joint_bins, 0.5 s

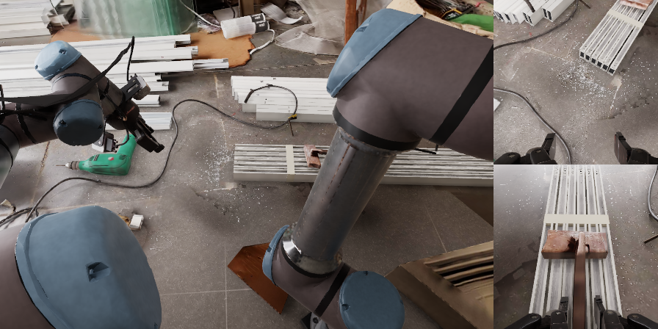R joints 18 -75 116 -113 -66 -310, 360 -582 68, 29 41 -87, 82 -57 0, 31. L joints -102 -114 -85 -67 68 -100, 599 -101 199, -2 -38 -93, -100 3 1, 67. Camera 5 0 819, 51 -33 -79, -55 -84 0

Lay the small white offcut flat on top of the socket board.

124 110 109 167 127 124 162 128 128 128 128 128 128 194
